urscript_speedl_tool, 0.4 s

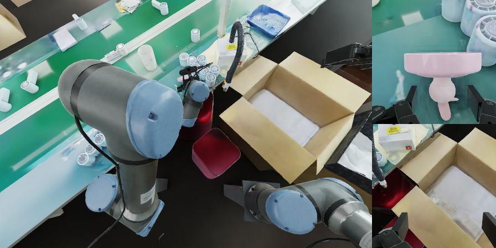R 377 330 275, 5 87 49, 99 0 -11, 87. L -43 716 512, -20 73 65, 96 1 29, 62. Camera 751, -7 93 35, 100 7 0

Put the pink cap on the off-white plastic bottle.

speedl(in_tool([0.000, 0.000, 0.000, 0.00, 0.00, 0.00]), a=5) # right
rq_move(1) # right
speedl(in_tool([0.001, -0.001, 0.011, 0.00, 0.00, 0.00]), a=5) # left
rq_move(75) # left
